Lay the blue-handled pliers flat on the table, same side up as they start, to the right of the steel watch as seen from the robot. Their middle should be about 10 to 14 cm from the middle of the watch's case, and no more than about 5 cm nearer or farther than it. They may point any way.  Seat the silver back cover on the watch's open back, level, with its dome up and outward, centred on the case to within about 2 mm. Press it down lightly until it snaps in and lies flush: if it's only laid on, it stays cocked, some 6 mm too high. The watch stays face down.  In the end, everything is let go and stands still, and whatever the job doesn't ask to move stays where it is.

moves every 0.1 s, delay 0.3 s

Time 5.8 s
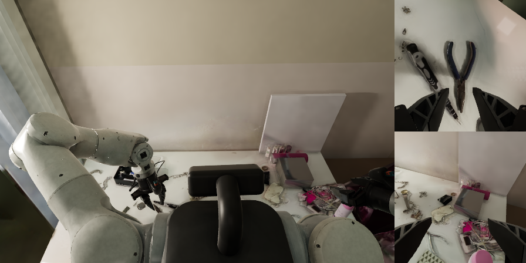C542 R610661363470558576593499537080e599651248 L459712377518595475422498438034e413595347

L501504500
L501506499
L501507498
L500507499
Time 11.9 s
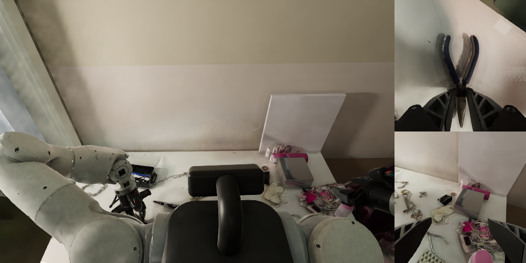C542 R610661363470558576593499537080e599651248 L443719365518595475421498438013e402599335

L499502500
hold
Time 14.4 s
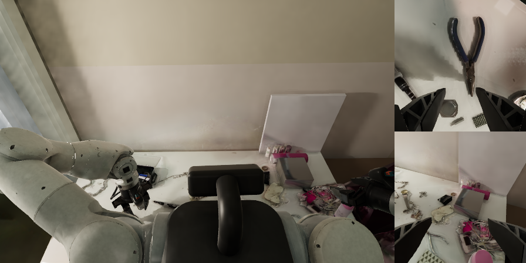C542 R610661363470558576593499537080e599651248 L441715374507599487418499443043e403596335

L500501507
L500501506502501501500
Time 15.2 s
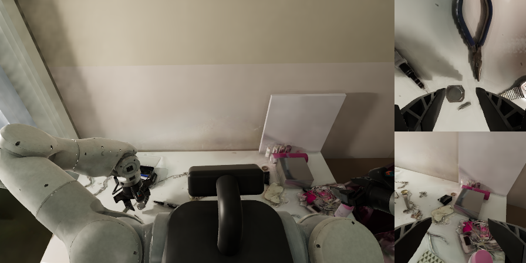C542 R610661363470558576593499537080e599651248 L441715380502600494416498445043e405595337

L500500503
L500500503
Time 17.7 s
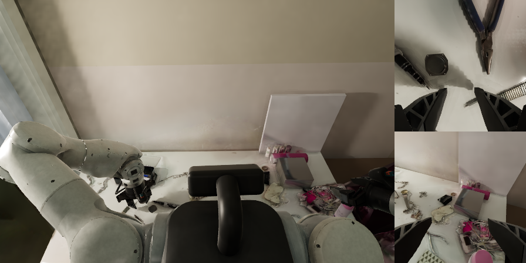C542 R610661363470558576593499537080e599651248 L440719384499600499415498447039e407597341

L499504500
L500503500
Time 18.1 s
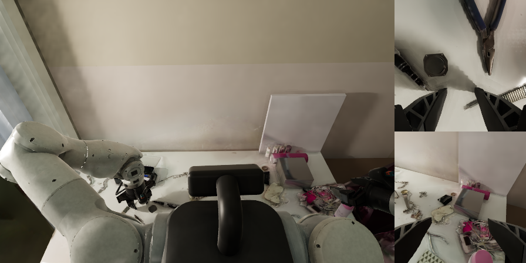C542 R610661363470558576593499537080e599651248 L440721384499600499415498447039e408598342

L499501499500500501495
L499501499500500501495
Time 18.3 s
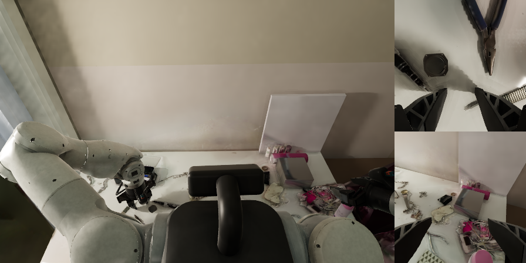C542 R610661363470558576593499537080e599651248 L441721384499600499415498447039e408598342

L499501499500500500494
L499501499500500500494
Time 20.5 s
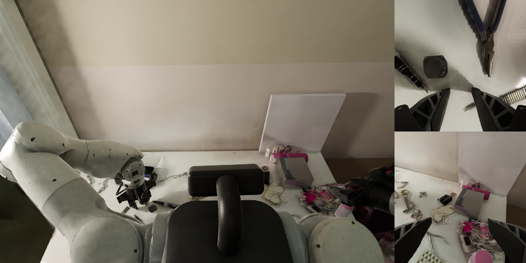C542 R610661363470558576593499537080e599651248 L441720383498600498416497447033e408597342

L510498499
L511500498
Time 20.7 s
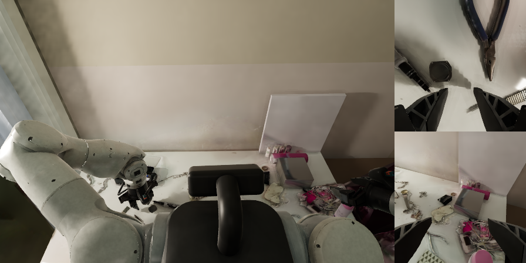C542 R610661363470558576593499537080e599651248 L443718382498600498416497446036e408597342

L510500498501499500500
L509500499
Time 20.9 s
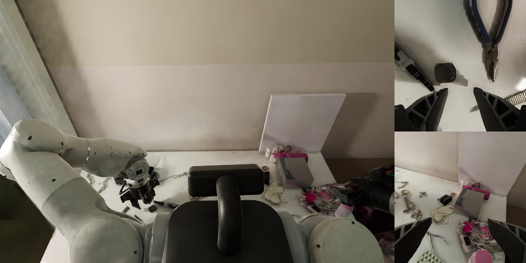C542 R610661363470558576593499537080e599651248 L445718382498600499416497447036e409596342

L508500499
L507500499
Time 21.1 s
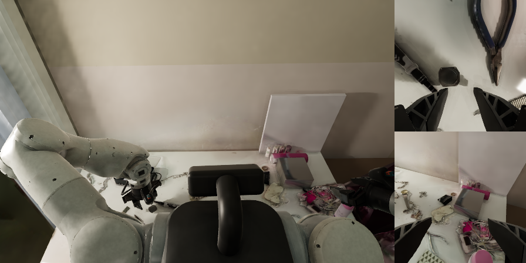C542 R610661363470558576593499537080e599651248 L447718382498600499416498446036e409596343

L507500499
L505500500
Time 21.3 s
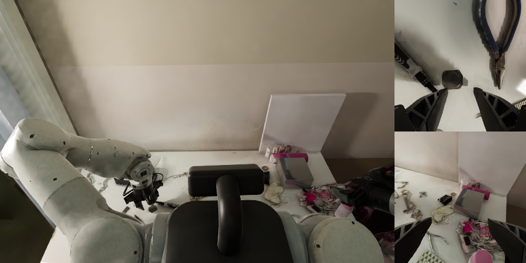C542 R610661363470558576593499537080e599651248 L448718381498600499416498446036e410596343

L504501500
L504502500
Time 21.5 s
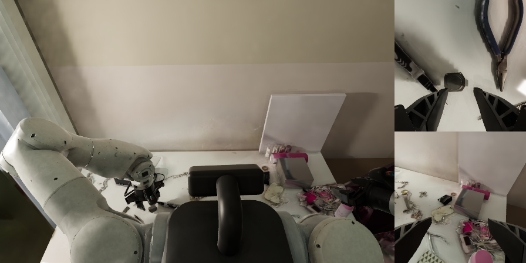C542 R610661363470558576593499537080e599651248 L449718381498600499416498446036e410596344

L504502500
L504502501
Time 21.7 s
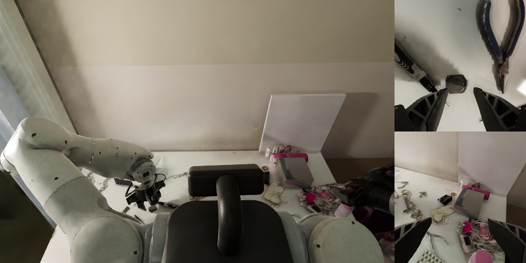C542 R610661363470558576593499537080e599651248 L450718381498600499416498446036e410596344

L504502501
L504503501
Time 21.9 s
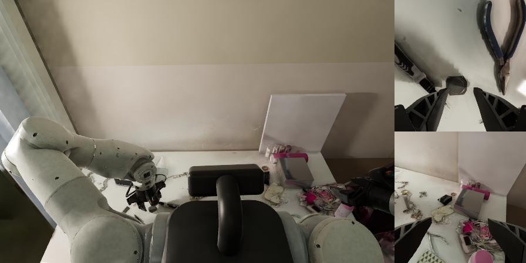C542 R610661363470558576593499537080e599651248 L451718380498600499416498446036e411596344

L504502501
L503502501
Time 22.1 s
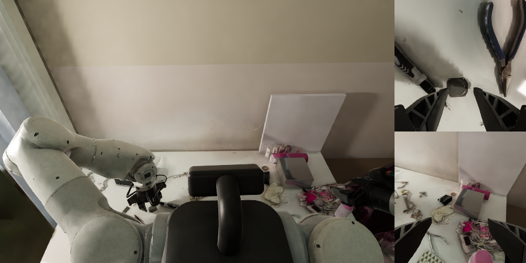C542 R610661363470558576593499537080e599651248 L451719380498600499416498446036e411597345

L502503502
L501504502
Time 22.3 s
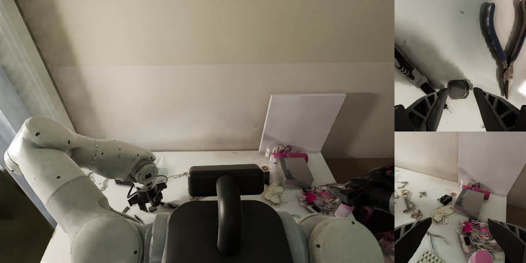C542 R610661363470558576593499537080e599651248 L452719380498600499416498446036e411597345

L501503502
L501502503
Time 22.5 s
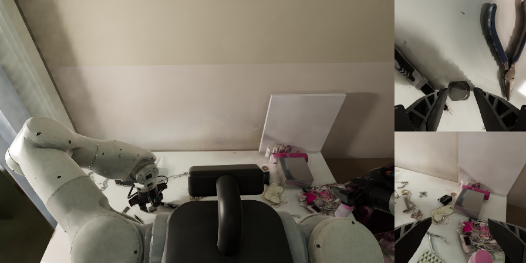C542 R610661363470558576593499537080e599651248 L452720380498600499416498446036e411597346

L501502502
L500501502
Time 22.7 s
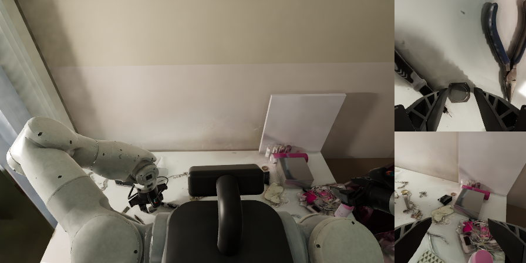C542 R610661363470558576593499537080e599651248 L452721380498600499416498446036e412598346

L500501501500500500495
L500501501500500500495
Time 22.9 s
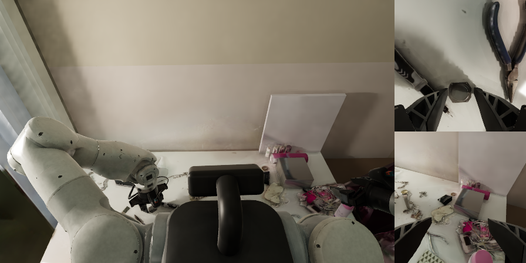C542 R610661363470558576593499537080e599651248 L452721380498600499416498446036e412598346

L500501501500500500494
L500501501500500500494
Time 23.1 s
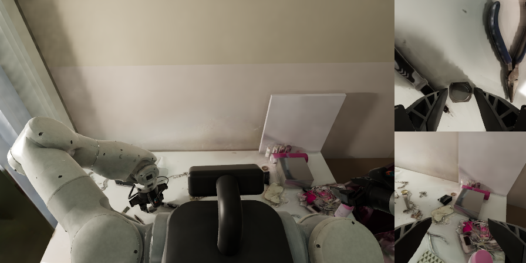C542 R610661363470558576593499537080e599651248 L452721380498600499416498446036e412598346

L500501500500500500495
hold
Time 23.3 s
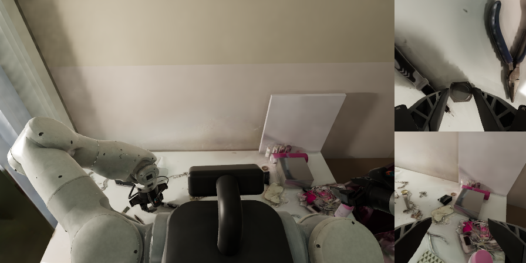C542 R610661363470558576593499537080e599651248 L453721380498600499416498446032e412598346

hold
L500500500500500501507
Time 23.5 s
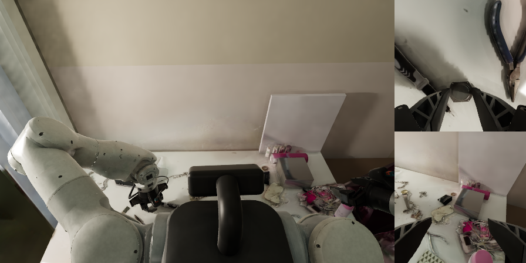C542 R610661363470558576593499537080e599651248 L453721381498600499416498446031e412598346

L500499500
hold
hold
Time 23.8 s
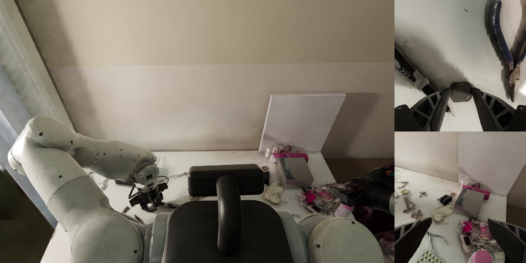C542 R610661363470558576593499537080e599651248 L453721381498600499416498446031e412598346

hold
hold
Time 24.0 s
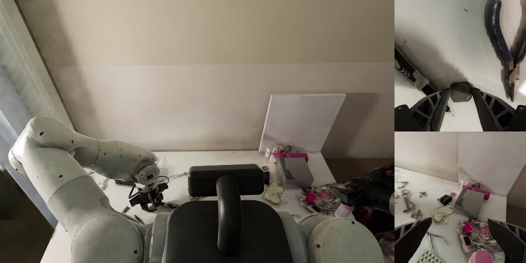C542 R610661363470558576593499537080e599651248 L452721381498600499416498446031e412598347

L497495499500499500500
L494490498500498499500
L493487498500497499500
L491490497500497500500
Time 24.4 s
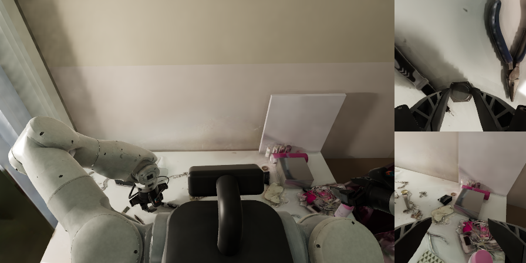C542 R610661363470558576593499537080e599651248 L452721380497600499416497446031e412598346

L489493496501497500500
L488494495500496500500
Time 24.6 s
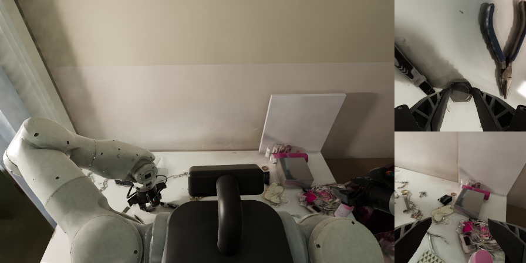C542 R610661363470558576593499537080e599651248 L451719380498600499417497444031e410597344

L488494495500496499500
L488494496501496499500
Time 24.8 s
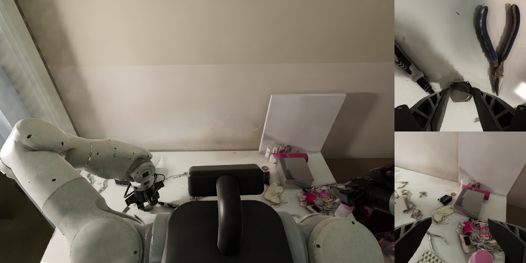C542 R610661363470558576593499537080e599651248 L449717379498600499418497442031e408596342

L488495495500496500500
L492496497
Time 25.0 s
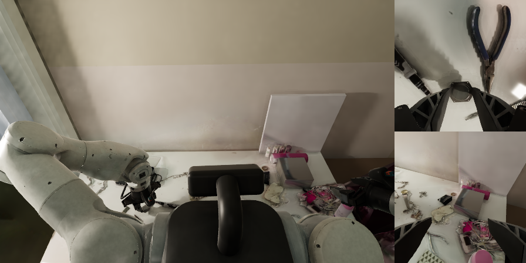C542 R610661363470558576593499537080e599651248 L446716378498600499420497440031e406596339

L492497497501498500500
L489497496501497500500
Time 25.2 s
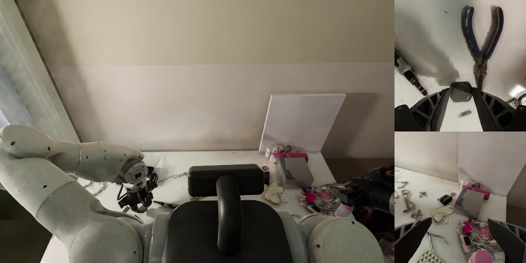C542 R610661363470558576593499537080e599651248 L443715376498600499422498438031e404595336

L487497495500496499500
L487497495500496499500
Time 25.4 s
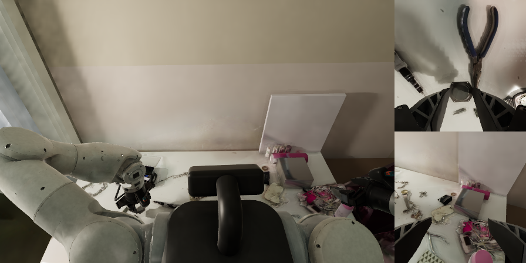C542 R610661363470558576593499537080e599651248 L442714376498600499423497436031e403595334

L487497495500496500500
L488497495500497500500
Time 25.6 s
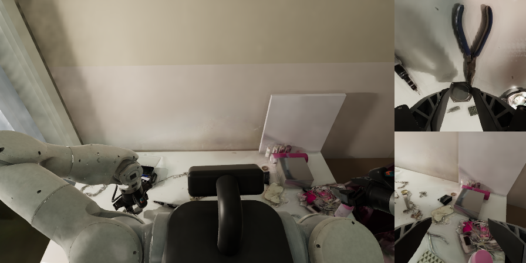C542 R610661363470558576593499537080e599651248 L439714374498600499424498435031e401596331

L490498497501498499500e491506484
L490498497501497499500e490508483
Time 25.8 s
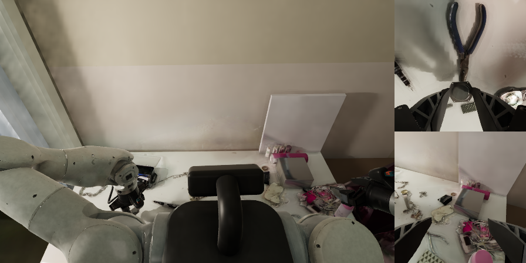C542 R610661363470558576593499537080e599651248 L436713373498600498426497432031e399596328

L489498495500496500500
L488498495500496500500
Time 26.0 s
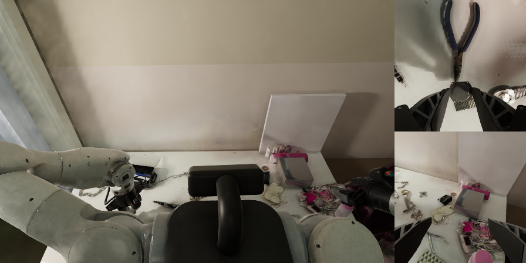C542 R610661363470558576593499537080e599651248 L434713372498600499428497431031e398597325

L488498495501497499500
L488499496501497499500
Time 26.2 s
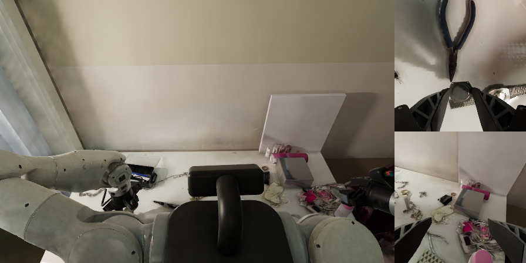C542 R610661363470558576593499537080e599651248 L431713371498600499430498429031e396598322

L490499496500496500500
L490498497500497500500
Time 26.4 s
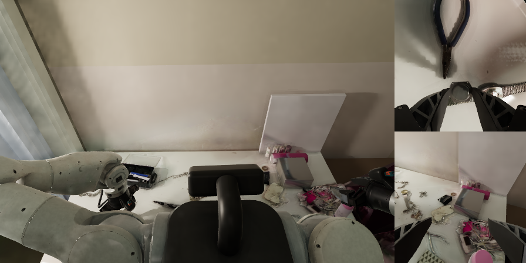C542 R610661363470558576593499537080e599651248 L429712370498600499431497427031e394599319

L494498499
L495499500501498499500
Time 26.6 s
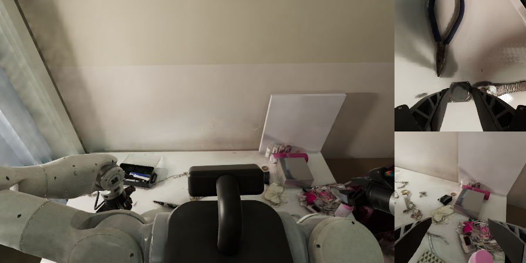C542 R610661363470558576593499537080e599651248 L426712368498600499433498426031e393601315

L493499499
L492499498500498500500
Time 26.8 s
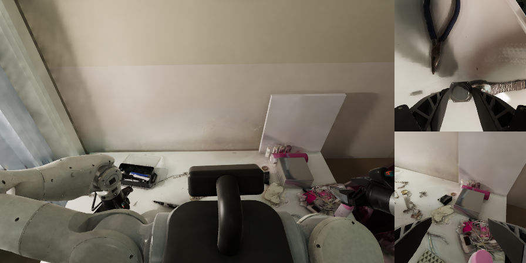C542 R610661363470558576593499537080e599651248 L425712368498600498434497425031e392602313

L493499499
L494499499501498500500e498504491
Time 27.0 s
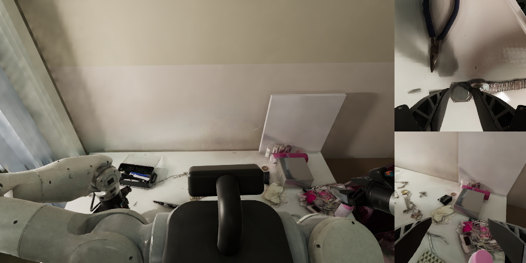C542 R610661363470558576593499537080e599651248 L423712367499600499435498424031e392602311

L494499499e498503492
L496499499500498499500
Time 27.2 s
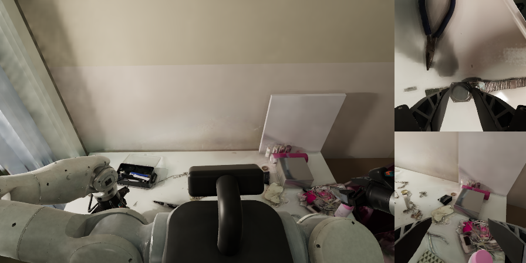C542 R610661363470558576593499537080e599651248 L422712366498600498436498423031e391603310

L496499499
L496499500
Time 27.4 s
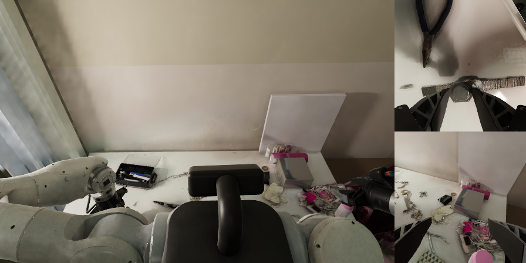C542 R610661363470558576593499537080e599651248 L420712366498600499437498422031e391603308

L496499500501499500500
L496500500
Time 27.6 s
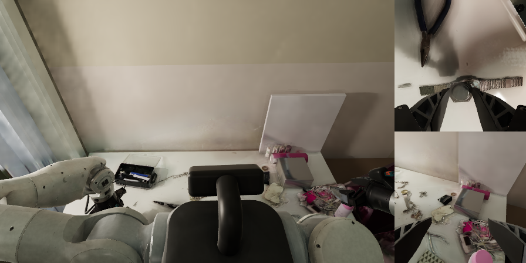C542 R610661363470558576593499537080e599651248 L420712365499600498438498421031e391603307

L496500500
L497499500500499500500
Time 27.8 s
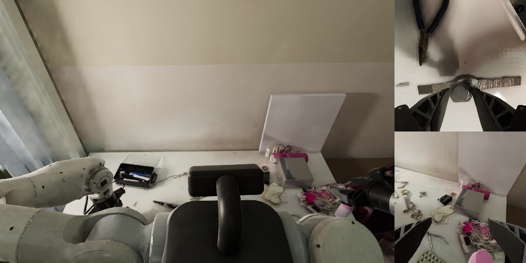C542 R610661363470558576593499537080e599651248 L419712365499600498439498421031e391602307

L497499500
L497499500
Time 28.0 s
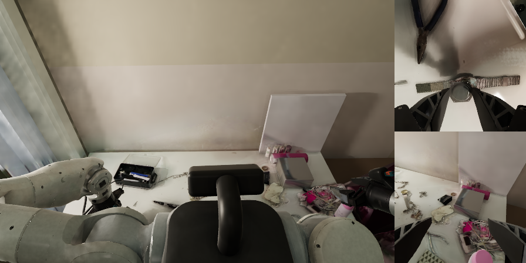C542 R610661363470558576593499537080e599651248 L418712365499600499439498421031e391601307

L496499500500499500500
L496499500500498500500
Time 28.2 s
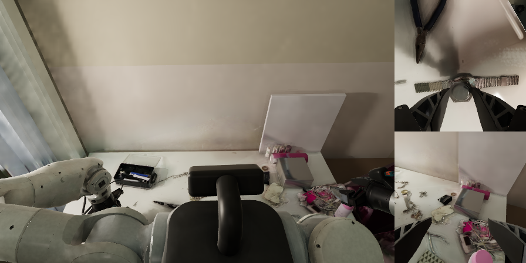C542 R610661363470558576593499537080e599651248 L418712364499600498440498420031e391601307

L496499500
L497499500
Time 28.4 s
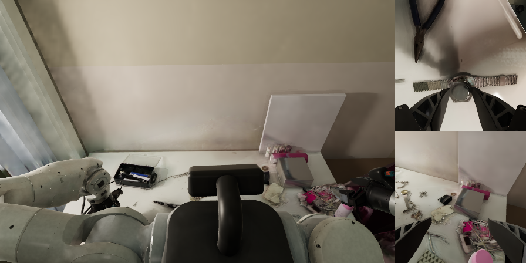C542 R610661363470558576593499537080e599651248 L417712364499600498440498420031e391600307

L497500500
hold
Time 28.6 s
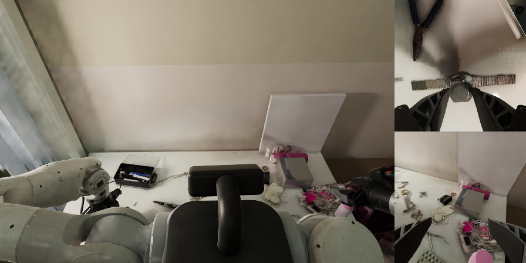C542 R610661363470558576593499537080e599651248 L416712364499600498441498419031e392600307

hold
hold
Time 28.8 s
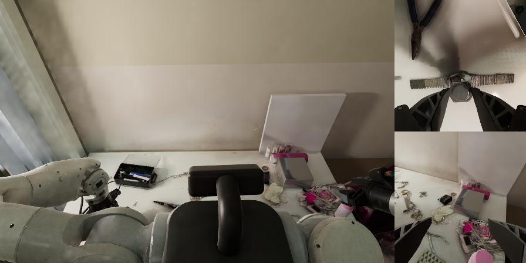C542 R610661363470558576593499537080e599651248 L416712364498600498441498419031e392599306

hold
hold
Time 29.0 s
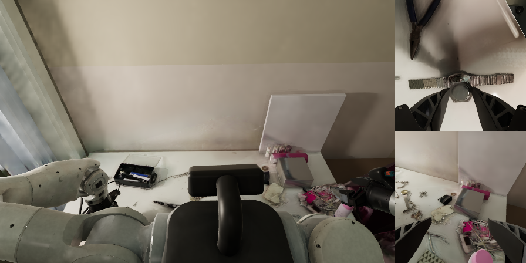C542 R610661363470558576593499537080e599651248 L415712363498600498441497419031e392599306

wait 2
L501502500
L501505500
L501507500
L501506500
L501505500
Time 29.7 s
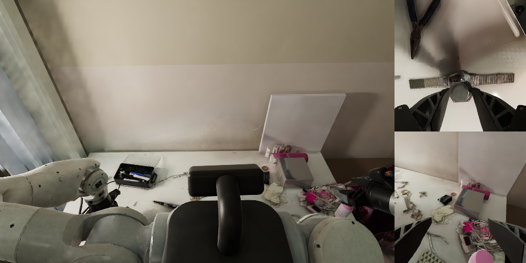C542 R610661363470558576593499537080e599651248 L415712364499600498441498419031e392599306

L501505500
L501505499
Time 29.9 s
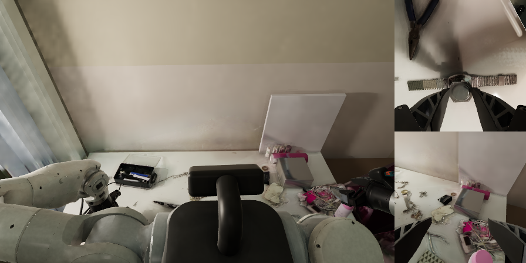C542 R610661363470558576593499537080e599651248 L415714364499600498441498419031e391601306

L501503499
L501503500
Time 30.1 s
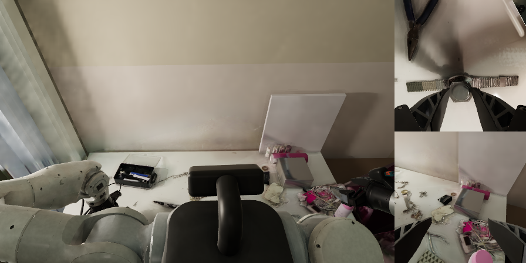C542 R610661363470558576593499537080e599651248 L416715364499600498441498419031e391602306

L500503501
L500504500
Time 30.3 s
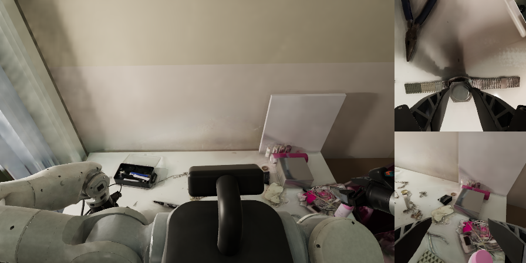C542 R610661363470558576593499537080e599651248 L416716363499600498441498419031e391603306

L500502500
L501502500
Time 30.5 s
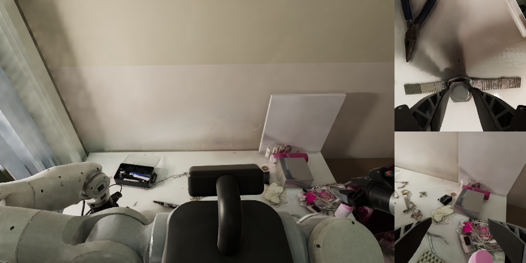C542 R610661363470558576593499537080e599651248 L416716364499600498441498419031e391604306

L500503501
L500503500
